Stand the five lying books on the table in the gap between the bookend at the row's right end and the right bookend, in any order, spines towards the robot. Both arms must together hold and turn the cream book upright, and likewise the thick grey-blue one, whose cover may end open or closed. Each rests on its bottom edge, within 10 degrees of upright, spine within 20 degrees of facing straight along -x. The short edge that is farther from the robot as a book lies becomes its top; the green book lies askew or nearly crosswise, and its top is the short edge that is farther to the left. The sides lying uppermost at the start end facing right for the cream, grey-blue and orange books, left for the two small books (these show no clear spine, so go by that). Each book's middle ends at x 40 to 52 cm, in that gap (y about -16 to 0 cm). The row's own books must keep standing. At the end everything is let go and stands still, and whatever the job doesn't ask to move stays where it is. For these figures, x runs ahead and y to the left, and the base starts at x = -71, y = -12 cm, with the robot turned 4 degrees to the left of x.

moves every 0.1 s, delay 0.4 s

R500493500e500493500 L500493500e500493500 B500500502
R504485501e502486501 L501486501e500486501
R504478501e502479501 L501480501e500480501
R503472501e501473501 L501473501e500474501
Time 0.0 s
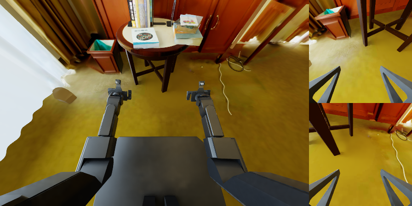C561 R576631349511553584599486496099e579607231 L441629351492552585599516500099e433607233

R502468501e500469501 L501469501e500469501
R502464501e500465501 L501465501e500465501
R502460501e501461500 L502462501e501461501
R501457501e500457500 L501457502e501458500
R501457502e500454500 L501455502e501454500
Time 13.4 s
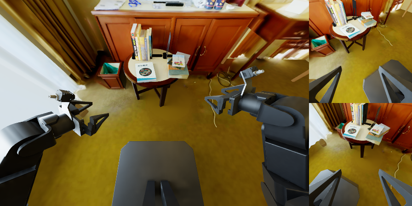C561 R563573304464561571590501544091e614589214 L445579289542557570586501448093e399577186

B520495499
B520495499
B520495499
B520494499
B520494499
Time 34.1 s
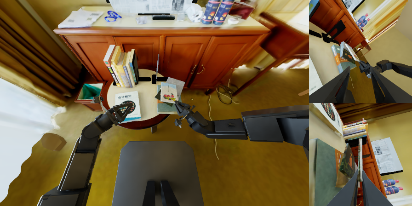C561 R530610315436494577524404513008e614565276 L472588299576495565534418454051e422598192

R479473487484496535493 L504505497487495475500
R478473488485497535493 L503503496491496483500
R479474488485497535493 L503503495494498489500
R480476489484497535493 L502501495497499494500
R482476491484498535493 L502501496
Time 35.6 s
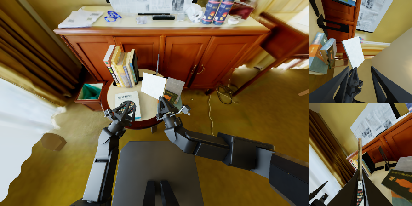C561 R506586308465472589566560545008e598594253 L473589300552472581472405485054e441600184

R499495498498500506493
R500496498499500503493
R500497497
R500497497
R500497497
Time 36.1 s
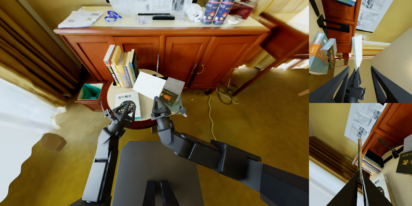C561 R501584306472476593542584534008e590601244 L473590300552472581473405485054e440600184

R500497498
R500496498
R500496499
R499497499
hold
hold
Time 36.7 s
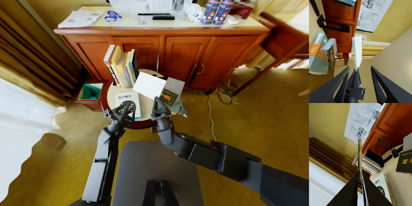C561 R502584306473477593541585533008e590601244 L473590300552472581473405485054e440600184

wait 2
L502500503502500499500
L504502506504500497500
L510508517507499494500
L514511526510497491500
L518508534509497490500
L519507535507498492500e514515544
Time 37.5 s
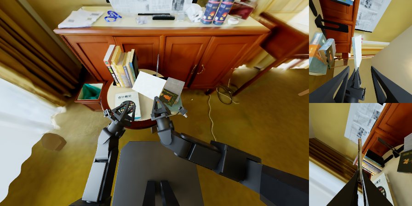C561 R501584305473476593540585533008e590601244 L473589299552470580472406483054e441601185

L517498532505499495500e502511539
L519492531
L514487525
L512485523
L510487518e493503522
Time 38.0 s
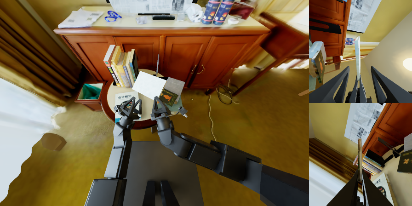C561 R501584305473476593540585533008e590601244 L480591309543451576461414467054e449607197

L508488513e489502519
L506493507502502501460
L500497506501500500460
L501497505501500500460
L501497505501500500480
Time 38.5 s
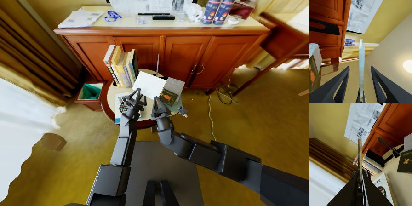C561 R501584305473476593540585533008e590601244 L485587319543451576460414467054e449609207

L501497506501500500493
L501497506501500500493
L501497505500500500493
L500499504
L499498502
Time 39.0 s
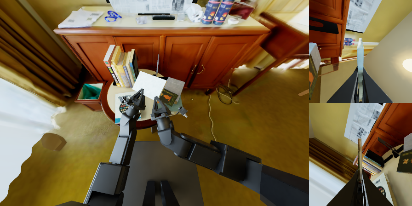C561 R502584305473476593540585533008e590601244 L486586319543450575460415466008e447609209

R499499499500500500531 L499499502
R499499499500500500531 L499499502
R499500499500500500525 L499498501
R501501500500500499505 L499496499
R501502501 L499496498
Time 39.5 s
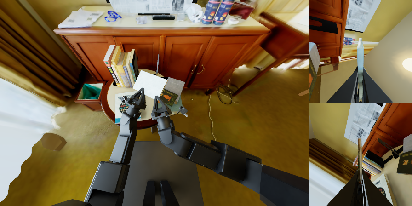C561 R502584306474476593540585533010e590601244 L486586320544450575460415466008e447609210

R501501501 L499497499
L499498499
R503502495
R504504489
R509509479498500501500
R516513473496500502500 Le491498502
R527524477489500506500 L499499501501499503493e488498504
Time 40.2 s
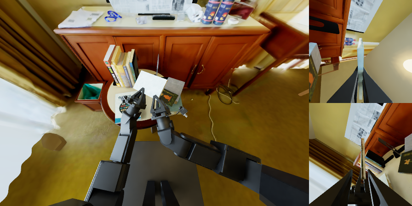C561 R501583306473476593539586533037e590602243 L486587320544451575460414467008e447609210

R533531484483500510500 L502500502501499508493
R544538497477502512500e533484464 L502500508501494515493
R549539506474503514500e534480467 L499498513502491520493
R548534510477504512495 L493495517504488524493
R542529510480502510495 L490494520504486528493
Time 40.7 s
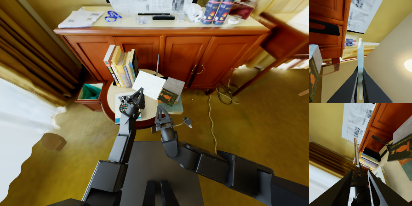C561 R507591295474485595532592523037e596600234 L485587321544452576464413467008e445609211

R530519509487502507500 L491496521504486528493
R523513506493502503500 L491495520505486528493e492499513
R511508503496501502500 L491498520504486529493
R507505502 L495499519504487529493
R505503502 L499499518504488528493
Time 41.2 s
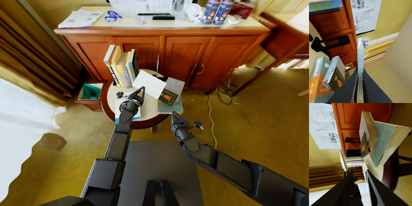C561 R526610296475521595508598481032e610592222 L485592328546473585512407464008e443609213

R505503502e499500494 L501500518504488527493
R505503502e499500493 L501502519504488528493
R505502502 L502505519503488528493
R502500501 L504510520503488527493
L505517520501488527493
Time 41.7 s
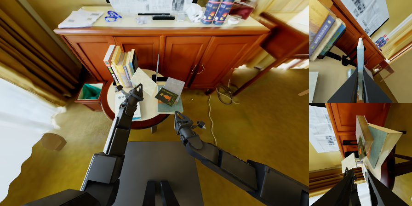C561 R529612297474524594504597476032e613590221 L479598338531494595569433473008e441609219

L505523525499490523493
L505522529500492518493
L502517539500495511493e503495542
L501516544499497503493e501492546
L500510547499500499493
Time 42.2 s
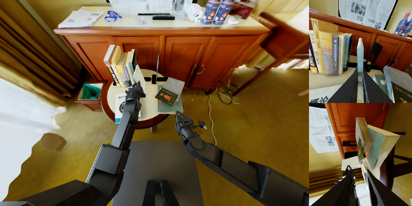C561 R531612297475524594505597476032e613590220 L475602347507500600598480493008e444610228

L499509547499501496493
L495508542
L493510539
L497513528
L499516521
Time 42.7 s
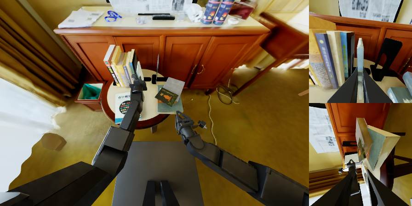C561 R531612297475524594505597476032e613590219 L474607365500500600599490500008e446607246

L500518512
Re497501495 L501517507
Re497501495 L502511504
L502506503e497496507
R499498501 L502500503e496496506
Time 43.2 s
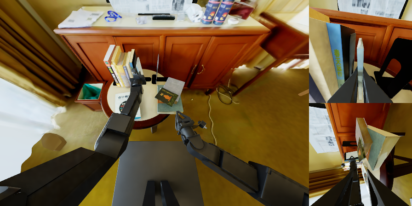C561 R531613297475524594505597476032e613590219 L472611379500500600599489500008e446603259

R499498501 L505497503
R499499501 L502497503
L501498502
L501498502
L500498502
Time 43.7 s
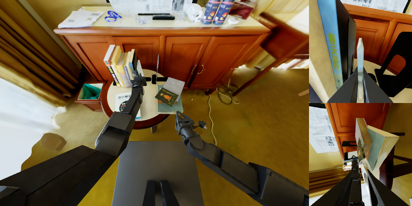C561 R531613297475524594506597476032e612590218 L472616380499501600599487501008e447602261

hold
hold
hold
hold
R499502503502500501500 L501499500500500499514
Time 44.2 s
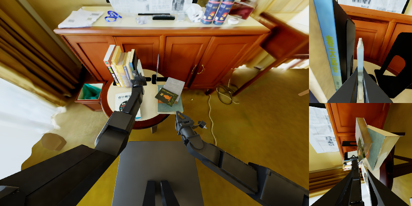C561 R531613297475524594505597476032e612591218 L473615381500501600599488500008e446602262

R498505506505500501500 L501500500500500499506
R496514514510500501500
R494521520513500503500
R494525528511501501500 L499502496
R494524531509501499500 L499501494
R494513532506500499500 L497500487
R494508531 L495499481
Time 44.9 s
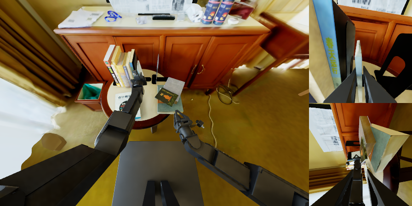C561 R529614301474512596501599488032e609593219 L473615381500500600599488500014e446602262

R496501524e489505513 L493500472
R496499520e489505509 L493500469e486508471
R498499513 L494498471e487507474
R499499509 L496495475
R501498506 L498495482
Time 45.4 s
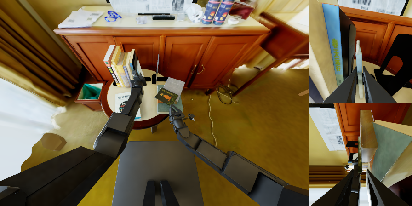C561 R526621314474501596500600499032e600599227 L472614378500501600599487500014e445603259

R501499503 L499497485
R500498502 L499498490
R500498502 L500499493
R500498502 L500500494
R500498502 L500500494
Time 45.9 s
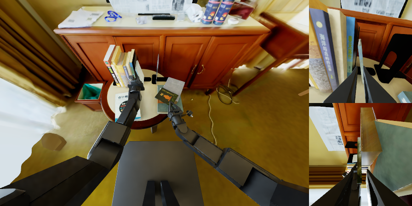C561 R524621319474501597500600499032e598600229 L469614368500501600599487500014e441605250

R500498502 L500500494
L500500494
L500501496
L500501497
hold
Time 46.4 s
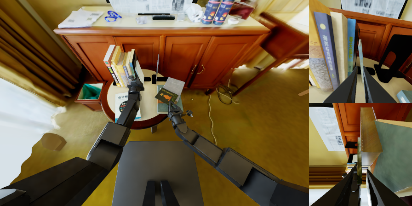C561 R524621319474500597500600499032e597600229 L469614368500500600599487500014e441606249

hold
hold
hold
hold
R500499500500500500468 L497497497497500498500
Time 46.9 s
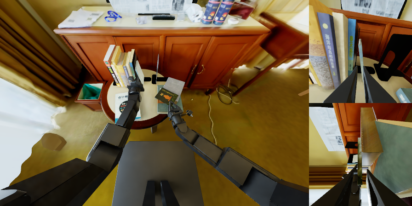C561 R525621319474500597500600499032e597600229 L469614366500500600599487500014e440606248

R500499500500500500468 L493494494494501496500
R500499500500500500482 L483485486489503492500
R500499500500500500495 L474478480484504488500
R500496499500500500495 L466465474482504485500
R500493499500500500495 L467459472479504483500
R499487499502500497495 L475454472480504483513
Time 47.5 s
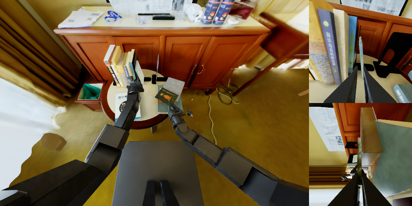C561 R525621319474500597500600499006e597600229 L469615364503510599599483499014e438606245

R498481499505500494495 L482455472481505483513
R494476498512499488495 L491458472480505483523
R492471498518498483495 L493457475479504483516
R490476496520498478495 L503452479480505482520
R490480495522499474495 L507451481482505483512
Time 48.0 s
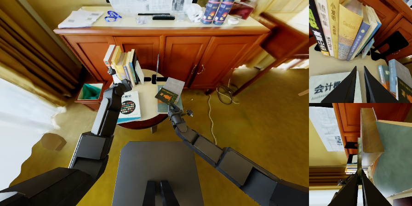C561 R524620320475502597503600499006e597600230 L457607349521551584590456504021e426604239

R489483494523499474495 L517457478480506483510
R489486495522499473495e502497508 L523461476479506483504e446454543
R491491496521499472495e503496508 L524465478482508489500
R492492495521500473495 L522468481485506491500
R491491496522499473495 L523476487489505491500
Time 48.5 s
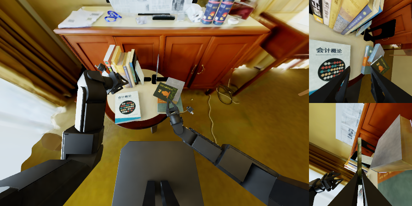C561 R520609319472479593539587531006e598599234 L460593331549572549572435523051e419599247

R491492496523499473495 L514484493494504495500
R491494496522499472495 L506489499498502497500
R491495495521499472495 L501492504
R491494494522499473495 L501493504e492489505
R491495495522499473495e508491511 L501493503e490487505
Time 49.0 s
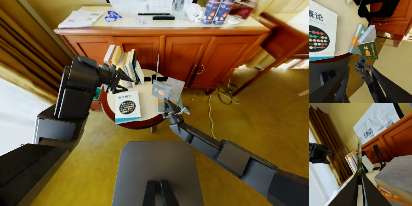C561 R514603317456461581571539558006e599598239 L471581320568570521560430540053e404584262

R490497495522499472495e508491511 L496492505503499502500
R492498496522500473495 L500491504
R493499495522499473495 L501494503
R492500496522499472495 L502496501
R493500495520499475495 L501498501e490489502
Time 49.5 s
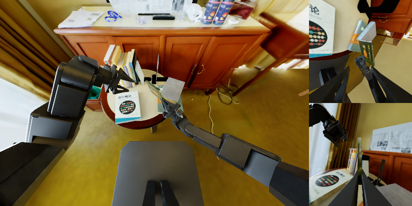C561 R508600315435458564575476561006e601594247 L471581319569569519559430541053e401581263

R494498495517499479495 Le489488501
R497498495512499485495 L493499502501499503500
R498495494508498492495 L498499501
R498495494505498496495
R498496495
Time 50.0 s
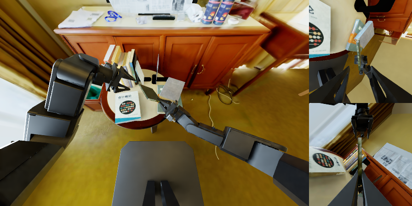C561 R503601314418473551551424541006e605590254 L473579320570568519558429539053e401580264

R499496495
R500496495
R500496495
R500496495
R500497497
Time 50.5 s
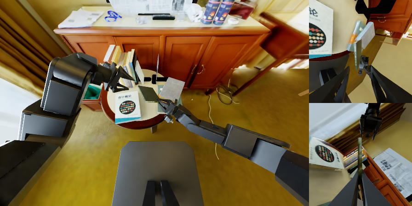C561 R502601313416477548542416534006e606587257 L472579320570569520559429539053e399578264

R500498498
hold
hold
hold
hold
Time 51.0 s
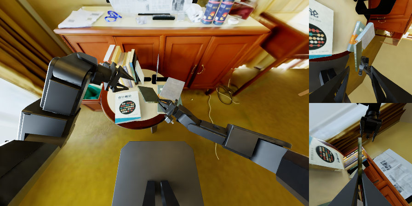C561 R502601312415477547542416534006e607587257 L472579320569569520559429539053e399578264

L501503499501500497500
L502507499502499495500
L504518497502498490500
L509528494503498485500
L512534495500497485500
L513535498499497487500e524530463
L518526504499498492500
L518525506497497497500
